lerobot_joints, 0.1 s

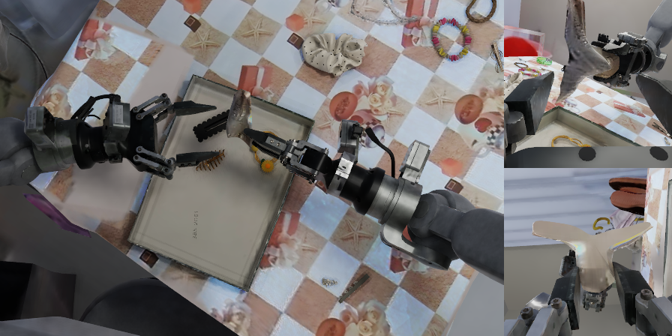R joints 1 41 -96 86 136 -7 -58, 369 -3 162, 20 98 1, 5 0 -100, 31. L joints 33 -35 52 -85 -67 -42 40, 364 54 159, 33 -94 6, -93 -31 22, 71. Camera 145 -57 1107, 19 4 -98, 23 -97 0
{"right_j1.pos": 0.7, "right_j2.pos": 41.4, "right_j3.pos": -95.7, "right_j4.pos": 85.8, "right_j5.pos": 136.0, "right_j6.pos": -6.7, "right_j7.pos": -57.7, "right_grip.pos": 35, "left_j1.pos": 33.2, "left_j2.pos": -34.6, "left_j3.pos": 51.9, "left_j4.pos": -85.2, "left_j5.pos": -67.4, "left_j6.pos": -42.4, "left_j7.pos": 40.1, "left_grip.pos": 81}

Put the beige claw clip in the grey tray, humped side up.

{"right_j1.pos": 0.7, "right_j2.pos": 41.4, "right_j3.pos": -95.6, "right_j4.pos": 85.8, "right_j5.pos": 136.0, "right_j6.pos": -6.7, "right_j7.pos": -57.7, "right_grip.pos": 20, "left_j1.pos": 33.1, "left_j2.pos": -35.6, "left_j3.pos": 51.8, "left_j4.pos": -85.0, "left_j5.pos": -67.3, "left_j6.pos": -42.2, "left_j7.pos": 39.6, "left_grip.pos": 82}
